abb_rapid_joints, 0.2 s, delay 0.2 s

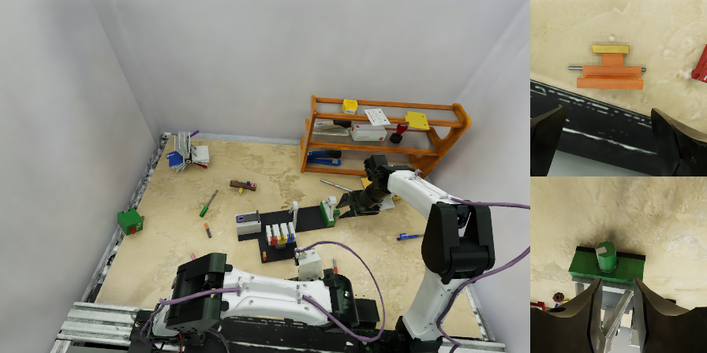R joints 10 113 83 -51 -10 83, 385 -187 59, 12 20 -97, -95 -25 -17, 31. L joints -87 116 94 -76 -29 -105, 79 -49 92, 48 16 -87, 30 -95 0, 88. Camera -83 53 819, 62 4 -79, 8 -100 2
T_ROB_R: MoveAbsJ [10.4,113.4,82.7,-50.6,-9.9,82.5], vmax, fine, tool0;
T_ROB_R: g_MoveTo 31.4;
T_ROB_L: MoveAbsJ [-87.2,115.5,94.1,-76.4,-29.1,-105.0], vmax, fine, tool0;
T_ROB_L: g_MoveTo 87.9;

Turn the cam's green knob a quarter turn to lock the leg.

T_ROB_R: MoveAbsJ [8.7,100.0,57.8,-16.2,-14.1,81.8], vmax, fine, tool0;
T_ROB_R: g_MoveTo 32.1;
T_ROB_L: g_MoveTo 88.2;
